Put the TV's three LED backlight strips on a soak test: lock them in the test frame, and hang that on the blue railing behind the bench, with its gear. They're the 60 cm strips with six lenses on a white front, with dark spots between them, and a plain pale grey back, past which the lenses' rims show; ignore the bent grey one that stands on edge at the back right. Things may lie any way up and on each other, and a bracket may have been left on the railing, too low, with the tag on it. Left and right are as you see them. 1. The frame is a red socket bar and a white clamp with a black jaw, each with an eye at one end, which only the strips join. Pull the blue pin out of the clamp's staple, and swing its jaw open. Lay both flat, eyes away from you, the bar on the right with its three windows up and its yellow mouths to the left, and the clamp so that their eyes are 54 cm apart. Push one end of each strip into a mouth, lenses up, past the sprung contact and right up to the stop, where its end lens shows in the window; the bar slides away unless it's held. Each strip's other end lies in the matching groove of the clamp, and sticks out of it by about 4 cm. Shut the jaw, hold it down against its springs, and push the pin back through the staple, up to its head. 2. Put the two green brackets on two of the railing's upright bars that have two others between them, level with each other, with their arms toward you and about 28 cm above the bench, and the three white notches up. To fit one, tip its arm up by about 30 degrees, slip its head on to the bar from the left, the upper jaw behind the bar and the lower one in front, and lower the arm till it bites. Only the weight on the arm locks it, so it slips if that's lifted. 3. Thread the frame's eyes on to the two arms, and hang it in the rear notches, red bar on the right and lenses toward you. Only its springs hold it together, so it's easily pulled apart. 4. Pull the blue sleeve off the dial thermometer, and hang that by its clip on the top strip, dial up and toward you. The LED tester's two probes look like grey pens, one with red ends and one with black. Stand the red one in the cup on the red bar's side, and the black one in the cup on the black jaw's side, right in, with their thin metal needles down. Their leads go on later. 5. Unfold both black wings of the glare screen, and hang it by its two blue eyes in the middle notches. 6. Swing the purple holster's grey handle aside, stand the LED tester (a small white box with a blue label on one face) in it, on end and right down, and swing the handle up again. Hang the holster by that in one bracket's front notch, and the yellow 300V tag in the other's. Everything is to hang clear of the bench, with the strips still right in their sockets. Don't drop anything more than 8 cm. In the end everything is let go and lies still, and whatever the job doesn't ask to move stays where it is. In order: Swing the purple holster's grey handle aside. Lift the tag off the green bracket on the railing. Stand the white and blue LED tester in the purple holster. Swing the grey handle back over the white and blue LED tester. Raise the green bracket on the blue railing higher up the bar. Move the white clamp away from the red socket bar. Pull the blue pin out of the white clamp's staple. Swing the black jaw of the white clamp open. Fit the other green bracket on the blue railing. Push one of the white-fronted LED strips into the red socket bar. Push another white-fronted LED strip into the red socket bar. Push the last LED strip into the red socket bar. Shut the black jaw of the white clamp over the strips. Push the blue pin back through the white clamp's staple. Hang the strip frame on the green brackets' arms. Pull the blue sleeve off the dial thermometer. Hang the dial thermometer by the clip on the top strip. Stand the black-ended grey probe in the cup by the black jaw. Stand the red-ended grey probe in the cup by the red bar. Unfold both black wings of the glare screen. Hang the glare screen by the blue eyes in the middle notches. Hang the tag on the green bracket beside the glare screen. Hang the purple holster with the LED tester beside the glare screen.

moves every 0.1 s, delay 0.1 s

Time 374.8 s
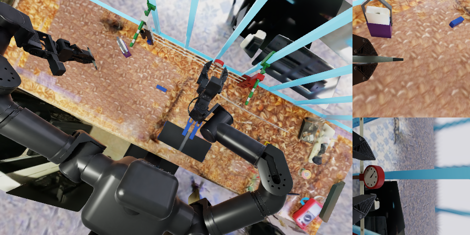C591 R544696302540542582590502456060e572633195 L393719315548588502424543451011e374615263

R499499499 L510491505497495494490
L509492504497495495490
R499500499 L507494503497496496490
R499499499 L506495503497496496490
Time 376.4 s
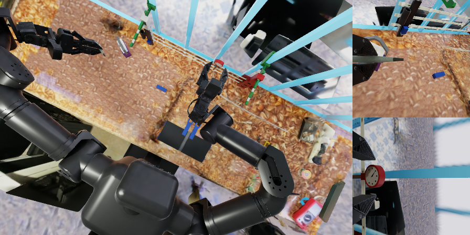C591 R544695301540542582589502455060e573632195 L408707323571570504454550427011e373625266

R498501498 L513490505496496492490
L510495502496497494490
R499500499 L509496501496497495490e487505491
L511494504496497494490e484506489
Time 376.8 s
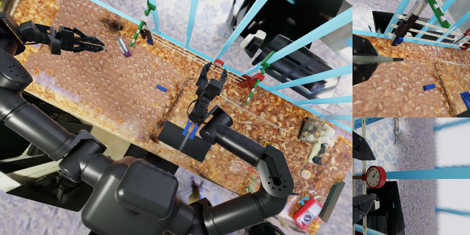C591 R543695300540542582590502456060e572631195 L412704325576564503463548420011e370627265

R500500499 L516485507497496491490
R499500498 L514487507496496492490
L510493503496497495490
L510494503496498494490e492506494
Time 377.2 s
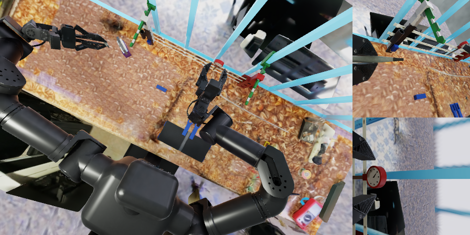C591 R543695300540542582590502456060e572631195 L417700328583556505473547416011e366629262

R500500499 L512492504496498494490e491508494
R500499499 L514488507496496492490
R500499499 L514488506496497492490
L511493503496498494490
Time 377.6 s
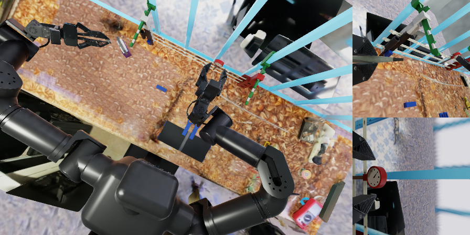C591 R543694300540542582590502456060e572631195 L421697330587549505480544412011e364631261

R500500499 L511494503496498494490
R499500498 L512493504495498494490
L513493505495497494490
Re497495502 L513493505495497493490
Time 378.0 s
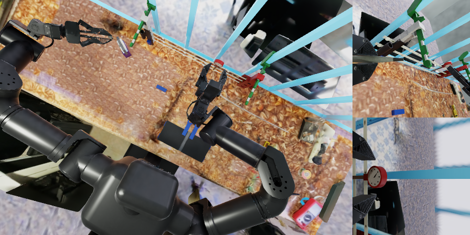C591 R542694299540542582590502456060e572631195 L425694332590543505486540409011e364633261

R500500499e497494502 L510494503496498494490
L510495503495499495490
R499500499 L512494504495499494490
R498500499 L514492504495498493490
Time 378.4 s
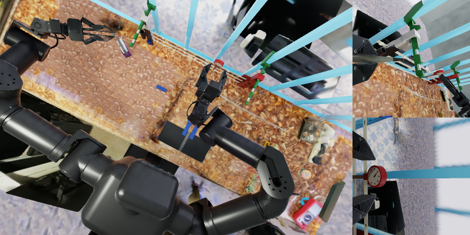C591 R543694299540542582590502455060e572629195 L429691334593536505492535407011e364634261

R498500499 L513494503494498493490
R499501499 L511494503495499495490
R499500499 L511495504495499495490
R499500498 L512494504495499494490e498510500
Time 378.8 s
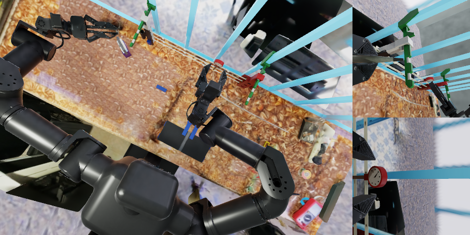C591 R542694298540542582590502456060e572629195 L434689336596529505497528404011e364637262

L513495503494499493490e498511500
L513494504495499493490
R500500499 L512495503495499495490
L512497503494499495490
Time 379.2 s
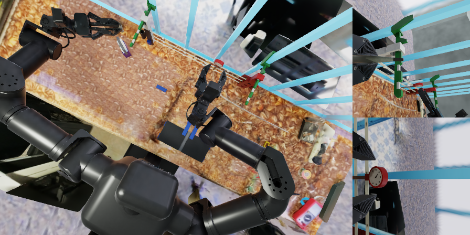C591 R542694298540542582590502456060e572629195 L439686338598520506502520402011e364640263

R499499499 L514495503495500494490
Re497494502 L514497503495500495490
R500500499e497494502 L513499503495500496490
R499500499 L512498502495500495490
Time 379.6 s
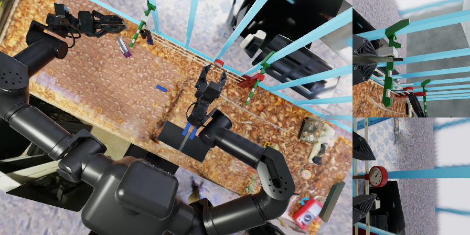C591 R542693298540542582589502455060e571628195 L444683340599513506504514401011e366640265

L510499501496500496490
L510501500496500498490
R499501499 L510499501497500498490
L510498501498500497490
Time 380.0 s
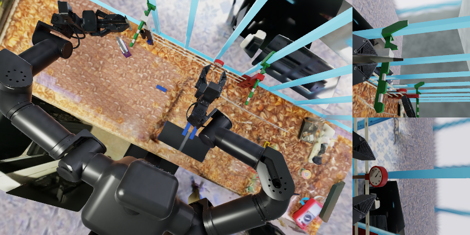C591 R542693297540542582590502456060e571627195 L448682341600508506506508400011e368641267

L509499501
R499500500 L508500500498501498490
L508499501
L507501501499500499490
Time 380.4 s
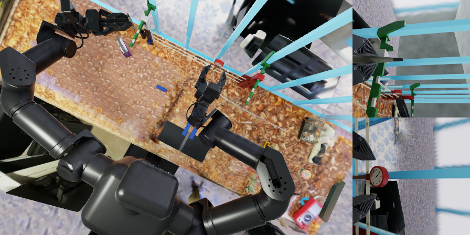C591 R541693297540542582590502456060e571627195 L451682342600505506505505400011e370641268

R500500499 L505499501499500499490
L505499500499500498490
Re497494502 L505499500
R500500500e496494502 L505500500499501499490
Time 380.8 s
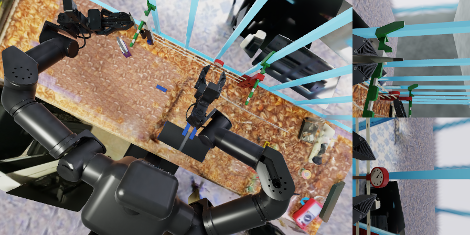C591 R542693297540542581589502455060e571627195 L452682343600503506506504400011e371641269

L505499500
L504500500499500500490
L503500500
L503499500499500499490
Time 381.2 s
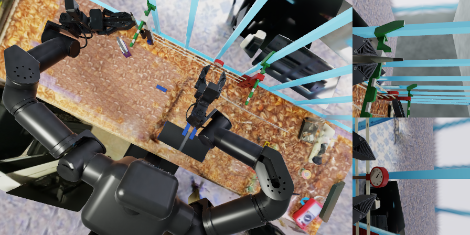C591 R541693297540542582590502456060e570626196 L454681343600502506506503400011e372641270

R500500500 L503499500
L504500500
L504500500499501499490
L504499500
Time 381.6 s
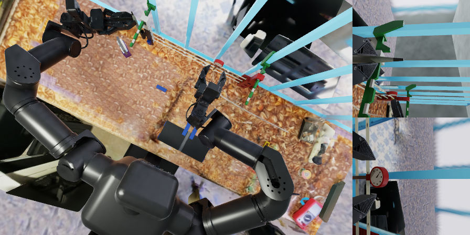C591 R541693297540542582590502456060e570625196 L455681343600501506506502400011e373641270

L503500500
L503500501499500499490
R500500499 L503500501
L503500500
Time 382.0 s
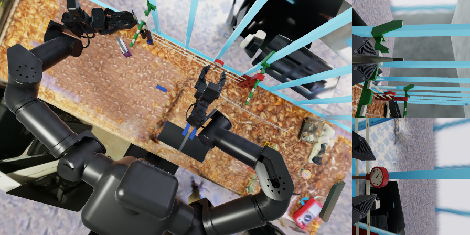C591 R541693297540542582590502456060e570625196 L456681343600500506506500400011e374642270

Re497495502 L502499500
Re497495502
hold
hold
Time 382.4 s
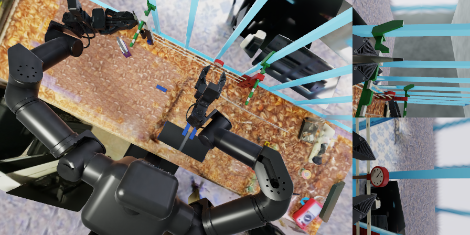C591 R541693297540542582590502456060e569624196 L456681343600500506506500400011e374642271

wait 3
L500501500
L500502500
L500503500
L499503500
L499503500
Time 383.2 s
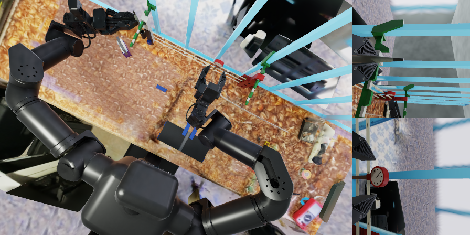C591 R541693297540542582590502456060e569624196 L457681343600500505505500400011e374642271

L499503500
L500503500
L499503501
L499503501
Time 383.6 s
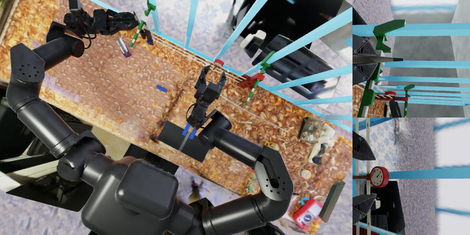C591 R541693297540542582590502456060e569624196 L457682343600500505505500400011e375642271

L499504500
L499503500
L499503500
L499503500
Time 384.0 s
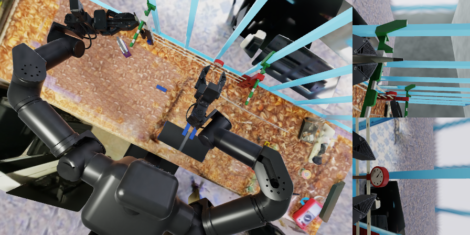C591 R541693297540542582590502456060e569624196 L456683343600500505505500400011e375643272

L499503500
L499503501
L500503500
L500503500
